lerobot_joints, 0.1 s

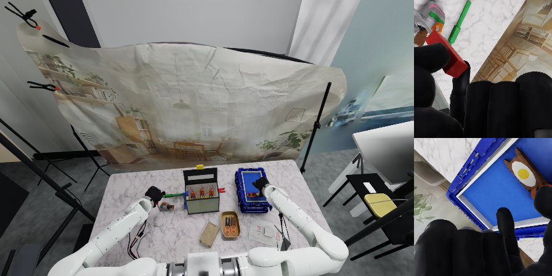R joints -58 -9 38 -102 -46 -2 15, 481 -399 202, -1 -1 -100, -100 -1 1, 34, tips -20 -134 199, -8 -173 193, -30 -137 94, -13 -136 82, 2 -128 80. L joints 49 -8 -33 -123 52 2 -24, 447 275 252, 6 17 -98, 97 -25 1, 15, tips -26 154 183, -18 166 177, -29 139 86, -18 136 76, 1 131 70. Camera -122 -17 1337, 70 -4 -71, -8 -100 -2
{"right_j1.pos": -57.5, "right_j2.pos": -9.3, "right_j3.pos": 38.5, "right_j4.pos": -102.2, "right_j5.pos": -45.9, "right_j6.pos": -1.7, "right_j7.pos": 15.4, "right_grip.pos": 38, "right_thumb_x.pos": -19.9, "right_thumb_y.pos": -133.7, "right_thumb_z.pos": 199.0, "right_index_x.pos": -7.7, "right_index_y.pos": -172.9, "right_index_z.pos": 193.5, "right_middle_x.pos": -29.7, "right_middle_y.pos": -137.2, "right_middle_z.pos": 94.3, "right_ring_x.pos": -13.3, "right_ring_y.pos": -136.3, "right_ring_z.pos": 82.4, "right_little_x.pos": 1.9, "right_little_y.pos": -128.2, "right_little_z.pos": 80.2, "left_j1.pos": 49.2, "left_j2.pos": -8.0, "left_j3.pos": -33.1, "left_j4.pos": -122.9, "left_j5.pos": 52.2, "left_j6.pos": 1.7, "left_j7.pos": -24.2, "left_grip.pos": 16, "left_thumb_x.pos": -26.4, "left_thumb_y.pos": 154.0, "left_thumb_z.pos": 182.9, "left_index_x.pos": -17.7, "left_index_y.pos": 166.0, "left_index_z.pos": 176.7, "left_middle_x.pos": -29.0, "left_middle_y.pos": 139.1, "left_middle_z.pos": 85.7, "left_ring_x.pos": -18.0, "left_ring_y.pos": 136.3, "left_ring_z.pos": 75.9, "left_little_x.pos": 0.8, "left_little_y.pos": 130.6, "left_little_z.pos": 69.6}

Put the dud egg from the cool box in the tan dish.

{"right_j1.pos": -57.4, "right_j2.pos": -10.8, "right_j3.pos": 38.7, "right_j4.pos": -99.8, "right_j5.pos": -45.6, "right_j6.pos": -0.3, "right_j7.pos": 15.9, "right_grip.pos": 42, "right_thumb_x.pos": -19.8, "right_thumb_y.pos": -133.7, "right_thumb_z.pos": 198.9, "right_index_x.pos": -7.7, "right_index_y.pos": -172.8, "right_index_z.pos": 193.4, "right_middle_x.pos": -29.7, "right_middle_y.pos": -137.2, "right_middle_z.pos": 94.2, "right_ring_x.pos": -13.3, "right_ring_y.pos": -136.3, "right_ring_z.pos": 82.4, "right_little_x.pos": 1.9, "right_little_y.pos": -128.3, "right_little_z.pos": 80.1, "left_j1.pos": 49.6, "left_j2.pos": -8.4, "left_j3.pos": -32.8, "left_j4.pos": -122.5, "left_j5.pos": 52.5, "left_j6.pos": 2.1, "left_j7.pos": -23.8, "left_grip.pos": 0, "left_thumb_x.pos": -26.7, "left_thumb_y.pos": 154.1, "left_thumb_z.pos": 182.9, "left_index_x.pos": -18.1, "left_index_y.pos": 166.6, "left_index_z.pos": 177.1, "left_middle_x.pos": -29.0, "left_middle_y.pos": 139.1, "left_middle_z.pos": 85.7, "left_ring_x.pos": -18.0, "left_ring_y.pos": 136.3, "left_ring_z.pos": 75.9, "left_little_x.pos": 0.9, "left_little_y.pos": 130.5, "left_little_z.pos": 69.7}
